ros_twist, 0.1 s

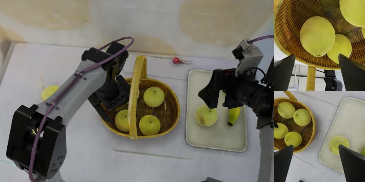R 277 -225 240, 66 39 -64, 27 -92 -28, 84. L 257 37 101, -12 -15 -98, 58 -81 5, 80. Camera 3 4 864, 40 -2 -92, -1 -100 2

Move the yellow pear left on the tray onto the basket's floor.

right_twist: {linear: {x: 0.004, y: -0.008, z: -0.026}, angular: {x: 0.10, y: 0.34, z: -0.59}}
right_gripper: {position: 0.085}
left_twist: {linear: {x: 0.017, y: 0.083, z: 0.111}, angular: {x: -0.03, y: -0.54, z: -0.51}}
left_gripper: {position: 0.079}
